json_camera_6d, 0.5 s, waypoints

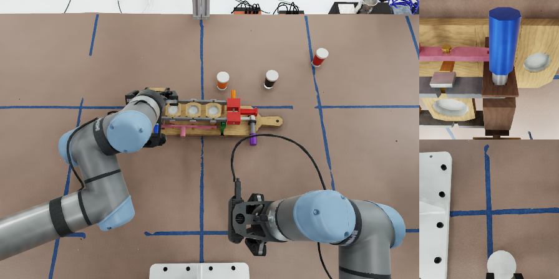R 86 214 679, -29 33 90, 4 -93 35, 24. L -153 -140 800, 0 -42 91, -100 -2 -1, 52. Camera 813, 2 -35 -94
{"right": {"position": [0.086, 0.214, 0.679], "rotation": [-0.956, -0.136, -0.262, 0.036, -0.935, 0.353], "gripper": 0.024}, "left": {"position": [-0.153, -0.140, 0.800], "rotation": [-0.023, 0.909, 0.417, -1.000, -0.021, -0.009], "gripper": 0.052}}

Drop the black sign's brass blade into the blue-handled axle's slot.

{"right": {"position": [0.086, 0.214, 0.679], "rotation": [-0.956, -0.135, -0.262, 0.036, -0.935, 0.353], "gripper": 0.024}, "left": {"position": [-0.155, -0.125, 0.796], "rotation": [0.007, 0.908, 0.418, -1.000, 0.019, -0.023], "gripper": 0.012}}
